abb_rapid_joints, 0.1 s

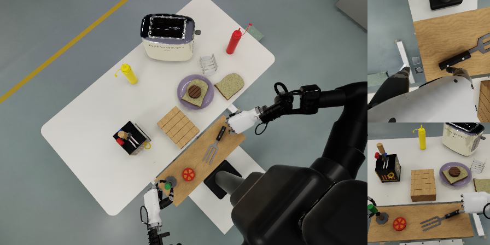R joints 46 -65 20 116 -144 1 26, 273 -176 69, 0 0 -100, 20 98 0, 64, tips -21 102 188, -19 182 201, -34 117 152, -55 123 145, -76 129 139. L joints 0 78 -40 -114 63 19 -15, 306 237 109, -2 -87 -50, 100 -3 0, 34, tips 20 129 171, 22 198 183, 30 145 130, 52 150 125, 74 154 119. Camera 347 99 953, 13 -12 -98, -71 -71 0
T_ROB_R: MoveAbsJ [45.9,-64.6,20.0,116.3,-144.0,0.8,26.3], vmax, fine, tool0;
T_ROB_R: g_MoveTo 64.4;
T_ROB_R: Set_thumb [-21.0,102.2,188.2];
T_ROB_R: Set_index [-18.8,182.0,201.3];
T_ROB_R: Set_middle [-33.9,117.4,152.0];
T_ROB_R: Set_ring [-54.9,123.1,145.1];
T_ROB_R: Set_little [-76.0,129.2,139.4];
T_ROB_L: MoveAbsJ [0.1,78.1,-39.5,-113.7,63.2,19.1,-14.9], vmax, fine, tool0;
T_ROB_L: g_MoveTo 34.1;
T_ROB_L: Set_thumb [20.2,129.0,171.3];
T_ROB_L: Set_index [22.2,198.2,183.3];
T_ROB_L: Set_middle [30.3,145.2,130.3];
T_ROB_L: Set_ring [52.1,150.0,124.7];
T_ROB_L: Set_little [73.7,154.0,119.2];

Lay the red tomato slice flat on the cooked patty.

T_ROB_R: MoveAbsJ [46.4,-62.2,19.8,117.1,-144.3,3.8,24.8], vmax, fine, tool0;
T_ROB_R: g_MoveTo 69.6;
T_ROB_R: Set_thumb [-21.0,103.0,188.1];
T_ROB_R: Set_index [-19.0,181.3,201.5];
T_ROB_L: MoveAbsJ [0.4,80.5,-39.7,-113.2,61.0,18.6,-17.5], vmax, fine, tool0;
T_ROB_L: g_MoveTo 41.5;
T_ROB_L: Set_thumb [20.3,129.8,171.3];
T_ROB_L: Set_little [73.6,154.0,119.2];
